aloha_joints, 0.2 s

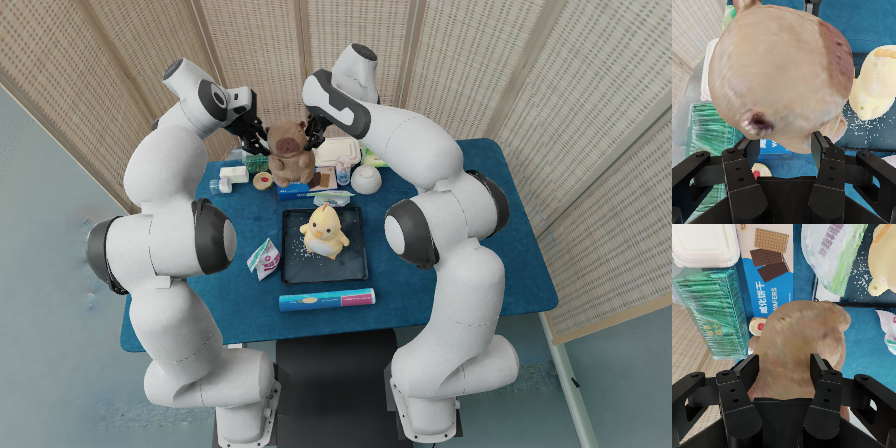R joints 5 26 15 -88 24 120 51, 657 49 299, -1 48 -88, -100 -2 0, 48. L joints -1 16 4 -100 -33 114 60, 645 177 301, 5 -48 -88, -100 -5 -3, 48. Camera -85 -18 1150, 47 0 -88, -4 -100 -2
[-0.015, 0.288, 0.072, -1.737, -0.573, 1.982, 1.039, 0.56, 0.088, 0.458, 0.263, -1.528, 0.410, 2.087, 0.895, 0.56]

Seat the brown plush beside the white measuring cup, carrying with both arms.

[-0.073, 0.273, 0.028, -1.752, -0.591, 2.002, 0.953, 0.56, 0.040, 0.391, 0.271, -1.616, 0.465, 2.081, 0.817, 0.56]
